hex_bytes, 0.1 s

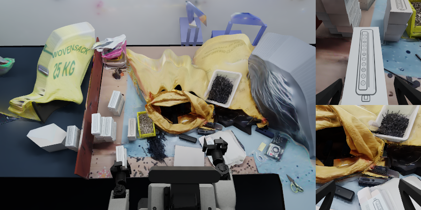R 301 1154 393, -2 35 94, 100 -1 2, 87. L -247 1303 292, -13 48 87, 99 0 14, 72. Camera 1388, -1 88 47, 100 1 0

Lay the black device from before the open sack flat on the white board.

7DE7F58248457CA79B14489F8077A080180B7FF303
